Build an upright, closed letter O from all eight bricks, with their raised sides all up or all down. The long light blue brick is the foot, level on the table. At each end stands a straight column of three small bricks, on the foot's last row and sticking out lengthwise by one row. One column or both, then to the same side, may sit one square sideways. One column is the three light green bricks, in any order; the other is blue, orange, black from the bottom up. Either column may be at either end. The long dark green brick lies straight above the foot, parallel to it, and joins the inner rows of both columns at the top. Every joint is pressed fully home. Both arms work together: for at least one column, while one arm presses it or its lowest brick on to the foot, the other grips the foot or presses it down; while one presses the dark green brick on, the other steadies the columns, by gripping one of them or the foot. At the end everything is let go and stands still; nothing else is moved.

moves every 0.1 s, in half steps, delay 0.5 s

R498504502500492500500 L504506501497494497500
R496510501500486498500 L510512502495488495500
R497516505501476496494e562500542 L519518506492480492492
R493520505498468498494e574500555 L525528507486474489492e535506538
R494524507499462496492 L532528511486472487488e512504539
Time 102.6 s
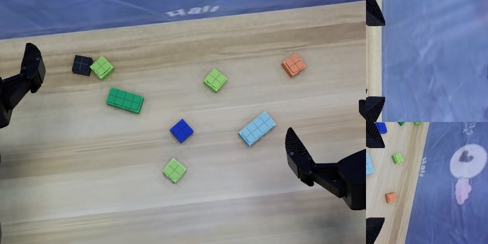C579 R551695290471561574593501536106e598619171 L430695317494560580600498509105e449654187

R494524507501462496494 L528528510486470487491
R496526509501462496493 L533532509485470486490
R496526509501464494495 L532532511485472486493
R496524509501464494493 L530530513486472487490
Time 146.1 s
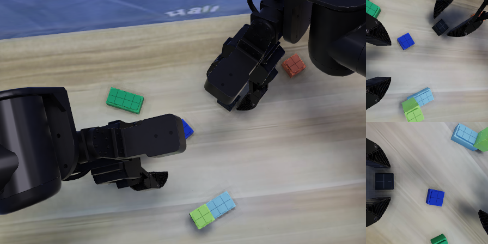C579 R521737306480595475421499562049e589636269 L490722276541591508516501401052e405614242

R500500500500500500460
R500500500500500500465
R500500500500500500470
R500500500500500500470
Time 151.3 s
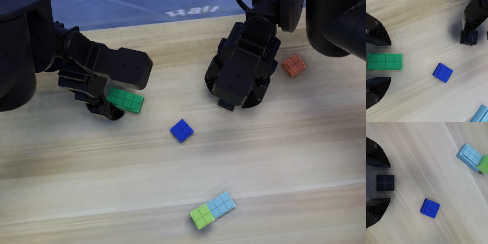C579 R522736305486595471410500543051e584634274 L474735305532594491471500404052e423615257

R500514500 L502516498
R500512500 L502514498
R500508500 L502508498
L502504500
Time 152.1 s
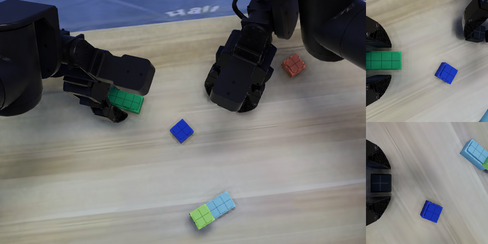C579 R522742304486595470410500543045e580635274 L474741304531594490471500404045e428620256

R500500500500500500471 L500500500500500500470
R500500500500500500470 L502500500500500500470
hold
hold
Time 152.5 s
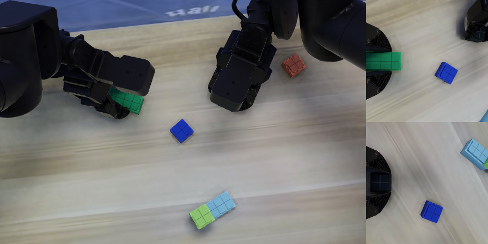C579 R522742304486595470410500544030e579635275 L474741304532594491470500405030e428621256

hold
hold
R500496500
R500494500
R502492500
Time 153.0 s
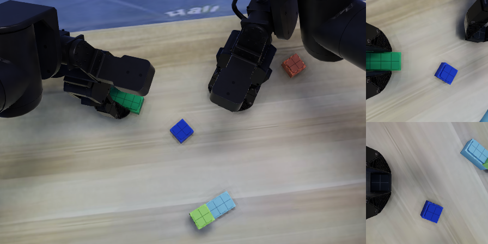C579 R522742304486595470410500543030e579635275 L474741304532594491470501405030e428621256

R504490501
R502492500
hold
hold
hold
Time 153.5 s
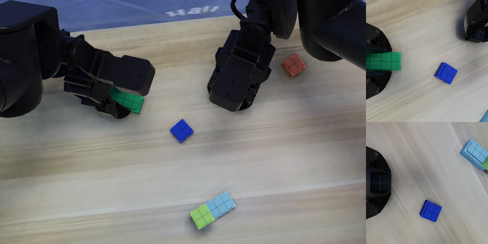C579 R521741304486595471410500543030e580635275 L474741304532594491470501405030e428621256

hold
hold
hold
hold
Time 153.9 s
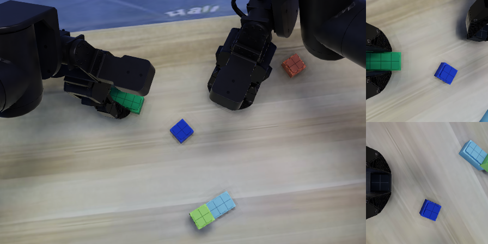C579 R521740304486595471410500543030e581634274 L474741304532594491470501405030e428621256

R502480500
R504460501
R519456514502508500490
R538462525502518500490
R556478533500524500490
R562490534500526500490
R560496534500526500490
R560496536500526500490
R561496538500526500490
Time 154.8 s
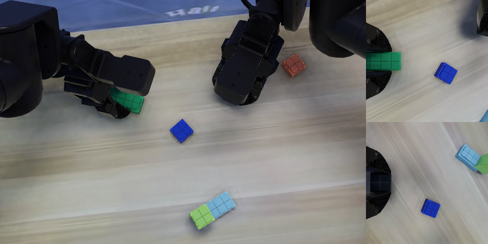C579 R524733306485595471412500547030e588633273 L474741304532594491470501405030e428621256

R562498536500526500490
R560498534500526500490
R553498530500522500490
R547498527502518498490
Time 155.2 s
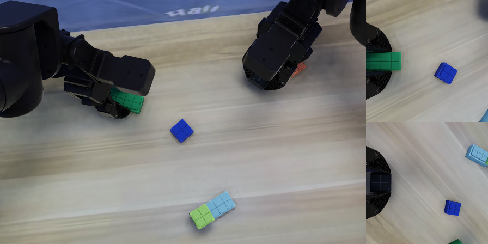C579 R536730313480594474422500562030e597631271 L474741304532594491470501405030e428621256

R535500520502514498490
R526506514500512500490
R518510512500510500490
R516512510500506500490
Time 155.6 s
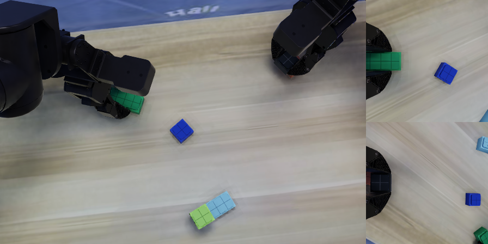C579 R548730320475594478434500575030e602629270 L474741304532594491470501405030e428621256

R505506505
R500508502
R495510503
R498514502
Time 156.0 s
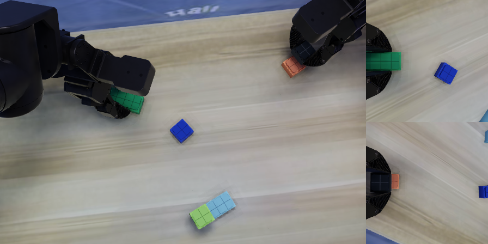C579 R555730323474595481442500582030e604627269 L474741304532594491470501405030e428621256

R498516502
R498514500
R496508499
R498502502
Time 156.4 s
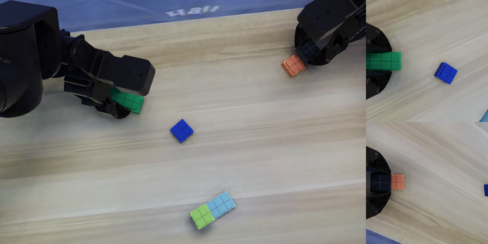C579 R557732324473595481444500583030e603628269 L474741304532594491470501405030e428621256

hold
hold
hold
hold
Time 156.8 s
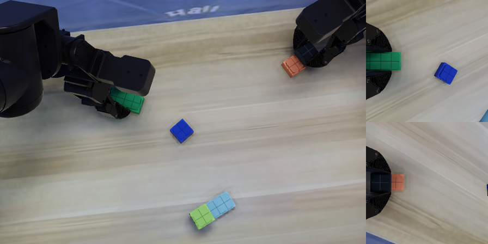C579 R557734324473595481444500583030e601629270 L474741304532594491470501405030e428621256

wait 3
R495502495
R490502490
R485504484500502500490
R487504483
R494502489
R497502493
R497502493
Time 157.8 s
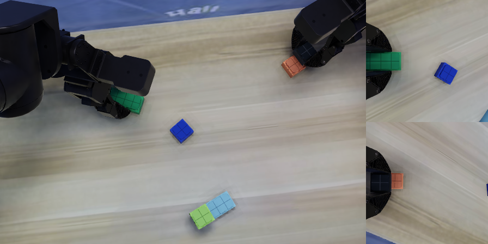C579 R555735324473595482444500583030e601629270 L474741304532594491470501405030e428621256

R495502493
R499504496
R500504498
R502504498
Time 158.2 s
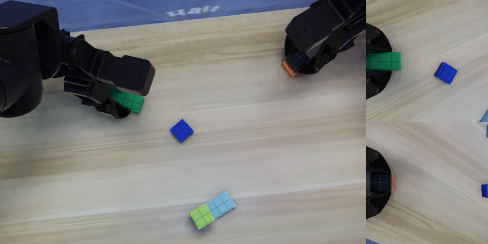C579 R553735321473595482444500583030e602630268 L474741304532594491470501405030e428621256

R500506498
R502506498
R500506498
R500506498
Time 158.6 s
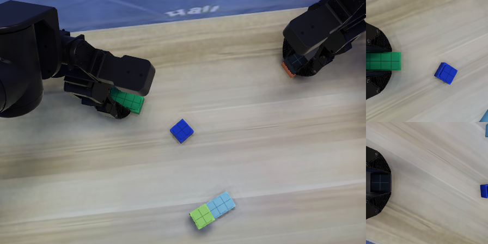C579 R552736321473595482444500583030e602630268 L474741304532594491470501405030e428621256

R501508496
R501510496
R501508496
R500504498
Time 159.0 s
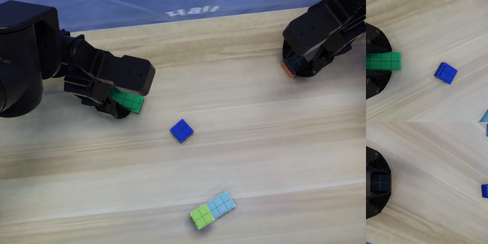C579 R552736321473595482444500583030e602630268 L474741304532594491470501405030e428621256

R500504498
R501504496
R501504496
R501504496
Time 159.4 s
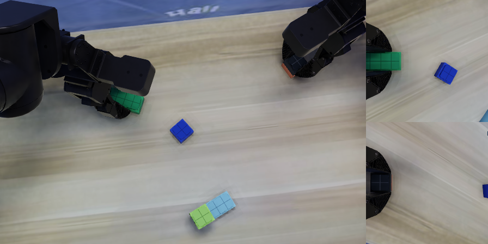C579 R552737321473595482444500583030e601631268 L474741304532594491470501405030e428621256

R501504496
R501504496
R500484498
R500464500
R489448495
R478444489
R455462474500496502490
R442482465500494502490
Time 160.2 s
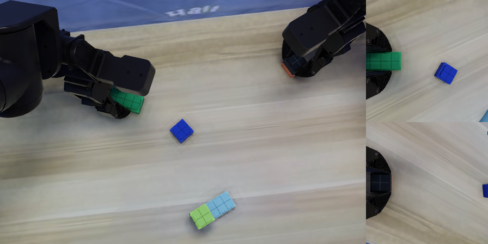C579 R552737320473595482444500583030e602630268 L474741304532594491470501405030e428621256

R444494465
R443498463500494500490
R441498462
R435498459498494502490
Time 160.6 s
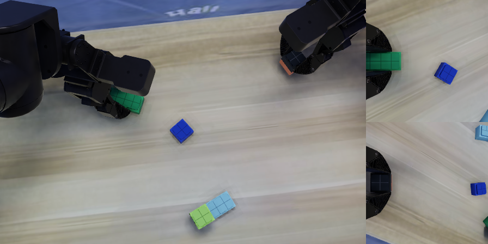C579 R548728319473595482444500583030e606628266 L474741304532594491470501405030e428621256

R435498459
R437496460500496500490
R437496460500494500490
R435496459
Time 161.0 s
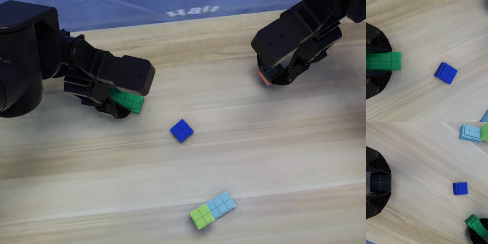C579 R537726313474595482442499581030e605630265 L474741304532594491470501405030e428621256

R435496461498496500490
R437496462498494502490
R444498465
R455498474500496500490e471518492
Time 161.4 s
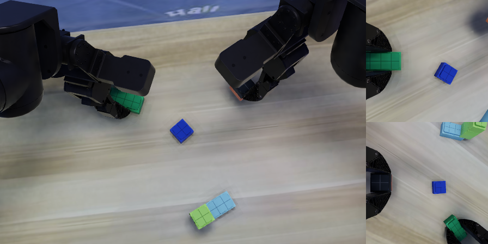C579 R525726306474595481439499579030e601634264 L474741304532594491470501405030e428621256

R462496475
R473498482
R482506488
R486512489
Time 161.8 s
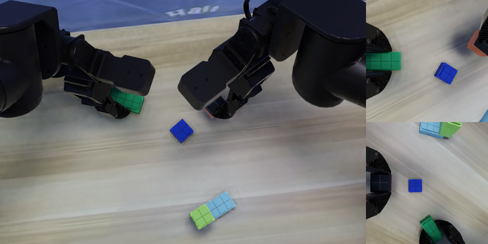C579 R513725299475595479437500577030e595637264 L474741304532594491470501405030e428621256

R488514489
R495510493
R499510496
R502514498
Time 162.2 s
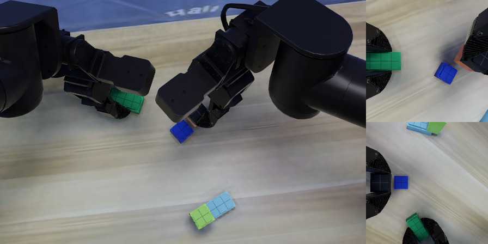C579 R505725295475595479435499576030e590640262 L474741304532594491470501405030e428621256

R502516498
R500516498
R501512496
R501506496
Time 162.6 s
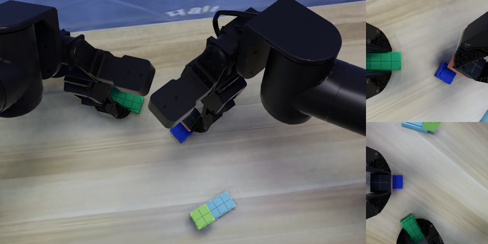C579 R503727294475595479435499576030e588641262 L474741304532594491470501405030e428621256

hold
hold
hold
hold
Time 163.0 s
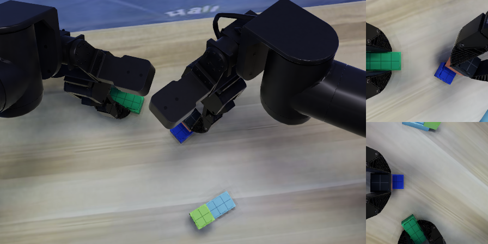C579 R503729294475595479435500576030e587641262 L474741304532594491470501405030e428621256

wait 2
R495500495
R490502490
R487502485
R485500484
R490500492
R491500494
R493502494
R493504494
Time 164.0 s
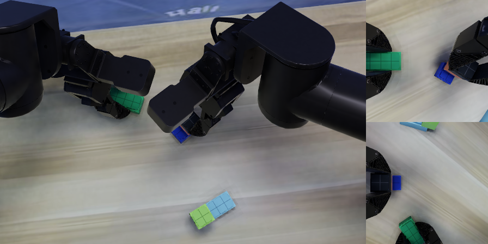C579 R502730292475595479435500576030e587642261 L474741304532594491470501405030e428621256

R497504495
hold
R500504500
R500504502
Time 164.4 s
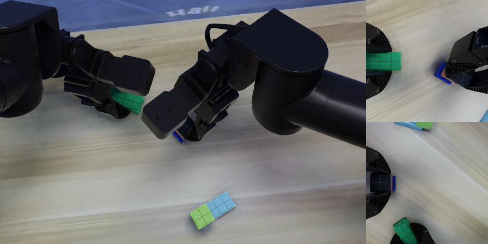C579 R501730291475595479435500576030e586643261 L474741304532594491470501405030e428621256

R500504502
R502504502
R502506500
R504510501
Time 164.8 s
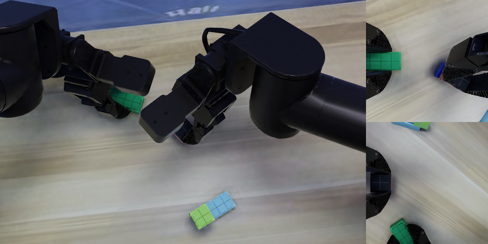C579 R500731290475594479435500576030e585643260 L474741304532594491470501405030e428621256

R504512501
R505510497
R502504498
R502504498
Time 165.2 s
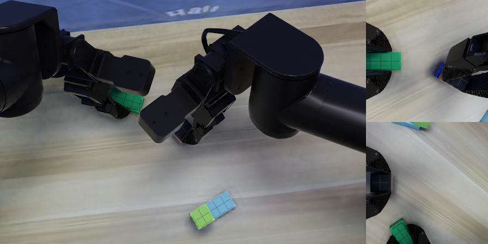C579 R499732289475594479435500576030e585643260 L474741304532594491470501405030e428621256

R502504498
R502504498
R502504498
R502504498
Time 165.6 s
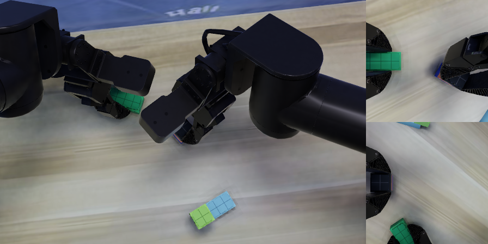C579 R500733290475594479435499576030e585643260 L474741304532594491470501405030e428621256

R502504498
R502482498
R500460500
R508446490
R519442480502504500490
R531464460502508500490
R539482445500508502490
R541494441498508500490
R543494446500510500490
R541492443500510500490
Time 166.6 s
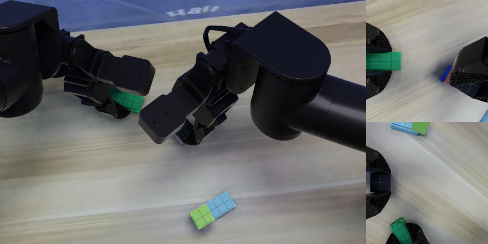C579 R501725288475595479435500576030e588642259 L474741304532594491470501405030e428621256

R546494438500510500490
R539494443500508500490
R535496450498506500490
R528496463500506500490
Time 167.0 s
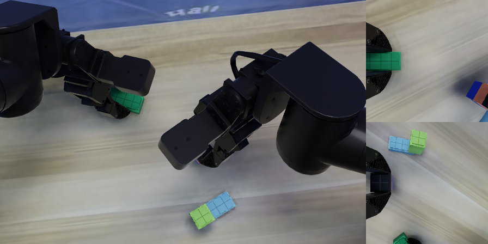C579 R508721278474595481440499580030e599641252 L474741304532594491470501405030e428621256

R522498474
R516506481
R513510486500504500490
R513512488
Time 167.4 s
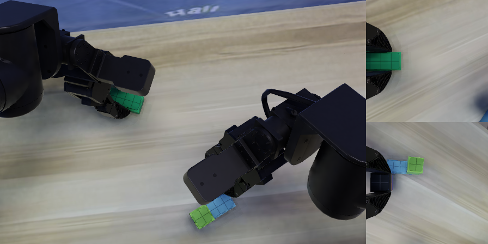C579 R516721266472595483445499584030e608639244 L474741304532594491470501405030e428621256

R508508492
R504508499
R502512502
R502514502
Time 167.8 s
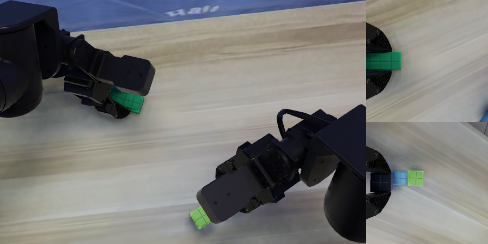C579 R519721262472595484447499585031e612637241 L474741304532594491470501405030e428621256

R500514500
R500512500
R500506500
hold
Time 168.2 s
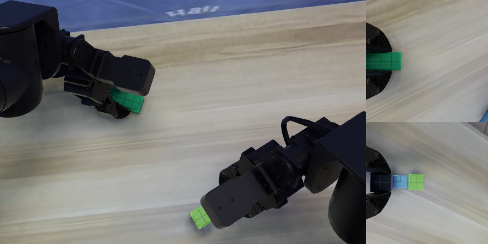C579 R521723260472594484448499586031e613637239 L474741304532594491470501405030e428621256

hold
hold
R502500498
R503502495500502500490
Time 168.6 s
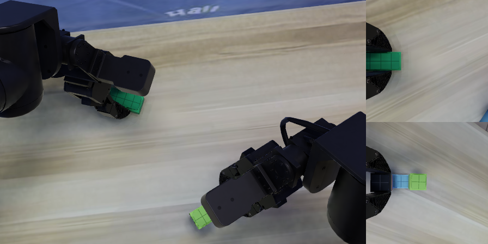C579 R521725260472595484448499586031e612637239 L474741304532594491470501405030e428621256

R505502495
R504502499
R503502503
R502504502
R502504502
R502504500
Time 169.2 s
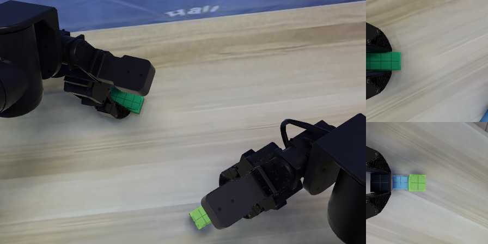C579 R521726259471594484449499586031e612637239 L474741304532594491470501405030e428621256

R500504500
hold
R500504500
R502506500
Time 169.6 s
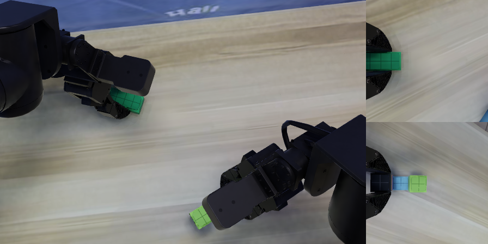C579 R521727259472595484449499586031e612637238 L474741304532594491470501405030e428621256

R502506500
R502506498
R502506498
R500506498
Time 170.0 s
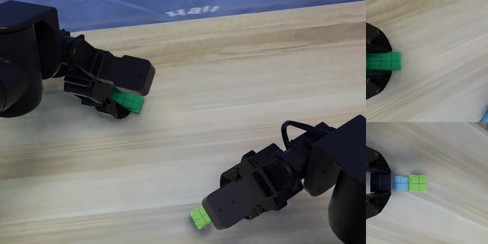C579 R521727259471594484449499586031e612637238 L474741304532594491470501405030e428621256

R500504498
R502504498
R502504498
R503504497
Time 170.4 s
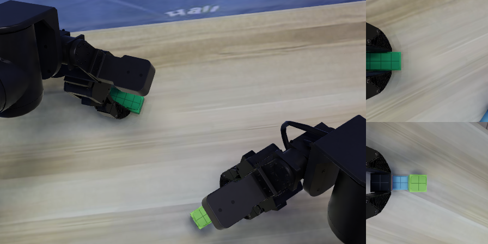C579 R521728259471595484449499586031e612637238 L474741304532594491470501405030e428621256

R503504497
R502504498
R502504498
R503504497
R502502498500500500517 L500480500
R500500500500500500517 L500462500
R500500500500500500515 L508444492500496498490
R502500500500500500507 L519438480500490498490
R502502500497500503500 L537450463500484498490
R502506500494500509500 L547464453500478498490
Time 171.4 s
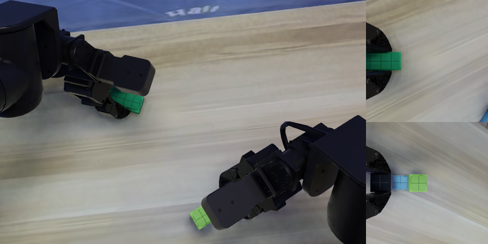C579 R521728259471594484449499586031e612638238 L474741304532594491470501405030e428621256

R507508506494500507500 L546476447500478500490
R505512503491500512500 L546478447500478500490
R502514502487500520500 L551478444498478498490e486522472
R509518506487502520500 L549480443498478498490e490530471
